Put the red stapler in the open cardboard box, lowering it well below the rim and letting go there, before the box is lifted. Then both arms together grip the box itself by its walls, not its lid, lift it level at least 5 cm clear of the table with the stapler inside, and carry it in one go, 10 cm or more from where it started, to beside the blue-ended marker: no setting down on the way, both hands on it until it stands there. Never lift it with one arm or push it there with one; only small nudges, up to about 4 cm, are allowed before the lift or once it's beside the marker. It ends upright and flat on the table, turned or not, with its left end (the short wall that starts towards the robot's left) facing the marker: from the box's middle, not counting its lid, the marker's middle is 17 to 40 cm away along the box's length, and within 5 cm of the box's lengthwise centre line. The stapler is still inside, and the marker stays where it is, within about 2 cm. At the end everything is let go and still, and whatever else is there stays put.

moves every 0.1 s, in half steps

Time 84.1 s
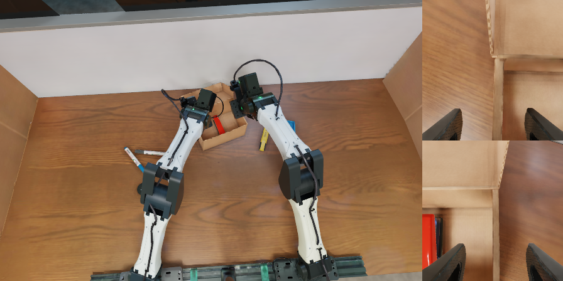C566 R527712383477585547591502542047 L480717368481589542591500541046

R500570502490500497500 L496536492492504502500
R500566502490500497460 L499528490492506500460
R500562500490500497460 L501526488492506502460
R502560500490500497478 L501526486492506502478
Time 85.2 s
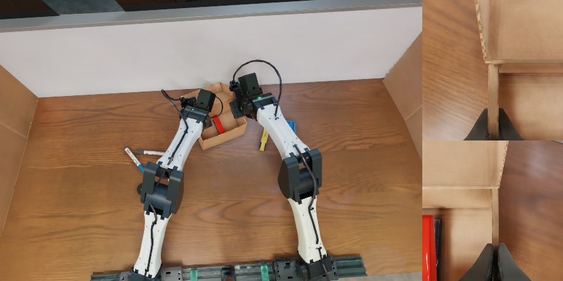C566 R526713384476585547590502543005 L480718369482589542592500540005

R504558496490502497496 L499524484492502502496
R504558496490502497496 L499526484490502501496
R504558494490502497496 L499524484492502502496
R504558496490502495496 L501524484492502502496
R504558496490502495496 L499524484492502502496
R504558496490502495526 L499524484492502502496
R504558496490502497526 L499524484492502502496
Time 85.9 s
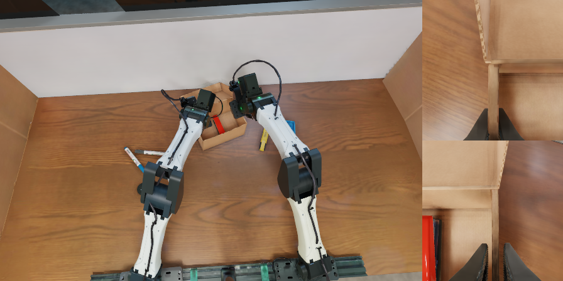C566 R526715384476585546590502543021 L480718369482589542592500540005

R504554494490502497517 L499526484490502501496
R504530494494502498500 L499524484492502502496
R504518496 L499524484492502502496
R504518496 L499524484492502502496
R504522496 L499524484492502502496
R504526496 L499524484492502502496
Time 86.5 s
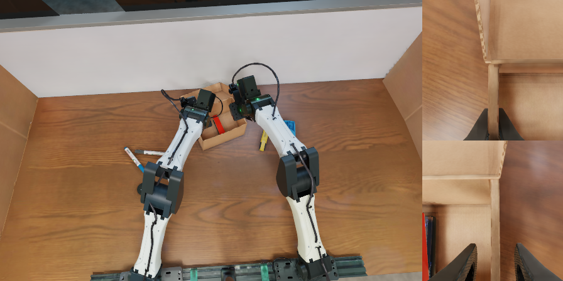C566 R526718384476586545590503543030 L480718369482589542592500540005

R504530494 L499524484492502502496
R504536492494502498500 L499524484492502502496
R507538488492502498500 L499524484492502502496
R507540486492502498500 L499524484492502502496
